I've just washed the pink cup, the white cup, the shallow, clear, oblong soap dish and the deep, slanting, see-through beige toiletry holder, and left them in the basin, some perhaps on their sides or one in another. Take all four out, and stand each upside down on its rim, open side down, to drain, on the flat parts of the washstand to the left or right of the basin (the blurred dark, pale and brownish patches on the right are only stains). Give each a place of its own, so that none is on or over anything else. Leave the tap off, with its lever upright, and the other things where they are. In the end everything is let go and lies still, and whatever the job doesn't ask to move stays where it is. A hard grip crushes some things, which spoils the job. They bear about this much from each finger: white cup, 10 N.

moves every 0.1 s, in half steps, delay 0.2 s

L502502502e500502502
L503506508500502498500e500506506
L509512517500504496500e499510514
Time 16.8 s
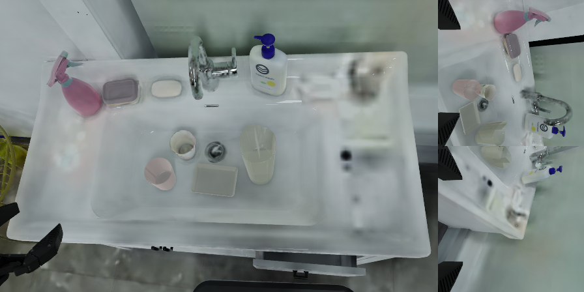C568 R610662277470557576593498538108e592678181 L388670286534559573592497460108e398671177

L514516525502506492500e501516520
L522522533503508490500e502520528
L530530540503510490500e502524536
L539534549501514488500e501528542
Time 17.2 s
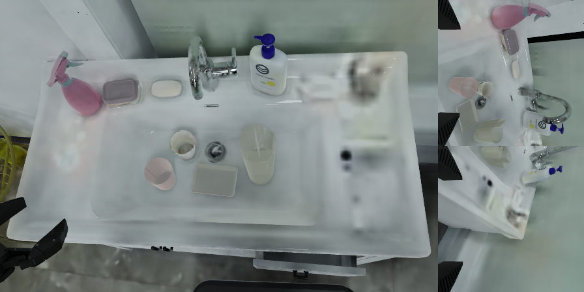C568 R610662277470557576593498538108e592678181 L391673290538557573590494457108e398674181

L549538553501516486500e501528550
L558542560501520488500e503530554
L570548563501522490500e504530560
L582550565499524490500e506528565
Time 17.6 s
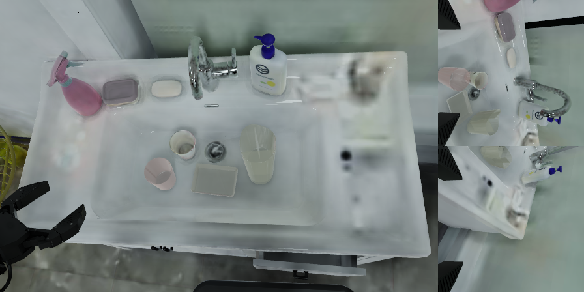C568 R610662277470557576593498538108e592678181 L400680301550553568584488448108e398679190

L594552564497526492500e508526571
L602552565496530496500e507524575
L612552559498532498500e509520575
L621554554496534500500e511516575
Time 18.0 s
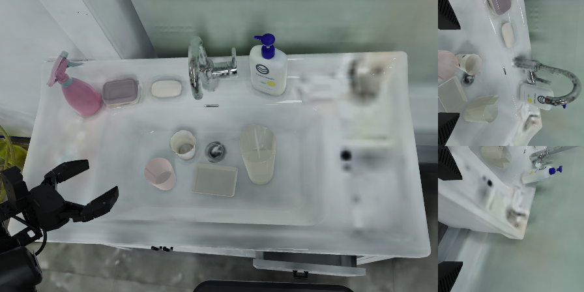C568 R610662277470557576593498538108e592678181 L420692315565552556572483432108e400685205

L625558546496536506500e511512577
L626558538495538510500e511508579
L625560526495538514500e511502575
L619562516495538516500e511498573
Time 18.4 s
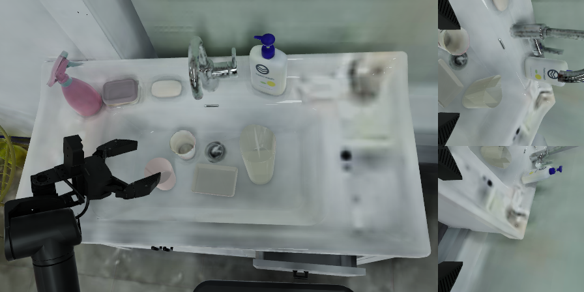C568 R610662277470557576593498538108e592678181 L441703323573556540556484419108e402687218

L612564507497540520500e514496571
L598568498496540524500e514492571
L587568491498540528500e512488567
L569570488498538530500e510486563
